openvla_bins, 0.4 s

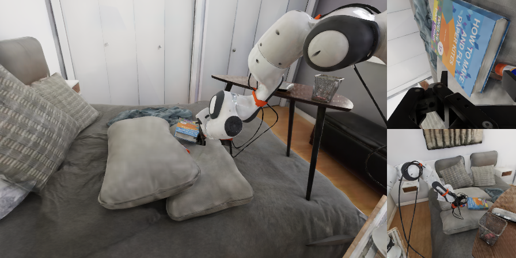R 16 9 1018, -36 5 93, -13 99 -10, 70. Camera 245, 6 -89 -44

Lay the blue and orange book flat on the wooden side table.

125 132 128 128 126 125 204
